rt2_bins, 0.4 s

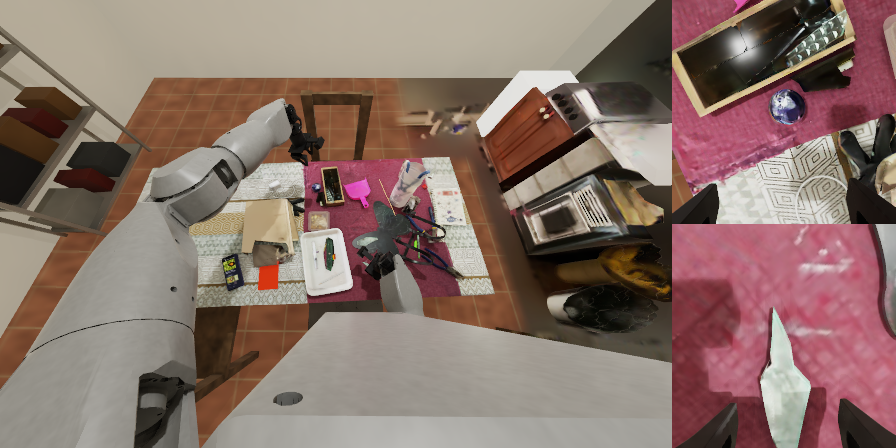R 306 -103 28, 11 12 -99, 78 -63 0, 51. L 748 192 239, -7 -26 -96, -96 29 -1, 65. Base. Head 0 68. Camera 163 62 904, 38 1 -93, 0 -100 0

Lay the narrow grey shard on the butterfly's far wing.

0 131 130 120 129 128 127 108 128 128 128 128 128 128 69 128 128 128 128 128
